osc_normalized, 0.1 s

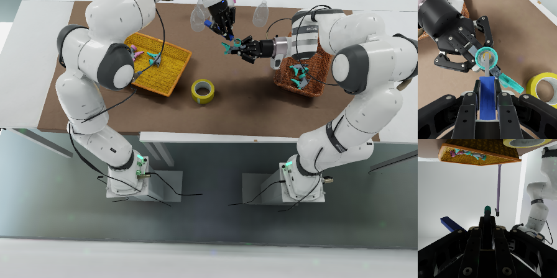R 435 -67 200, -10 100 0, -100 -10 0, 13. L 462 -41 258, -27 -40 -88, -77 63 -5, 20. Camera -278 19 1054, 33 1 -94, 3 -100 0

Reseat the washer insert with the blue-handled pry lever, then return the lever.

[0.000, 0.000, 0.000, 0.000, 0.000, 0.000, 1.00, 0.005, 0.005, 0.000, -0.002, -0.005, -0.001, 0.99]
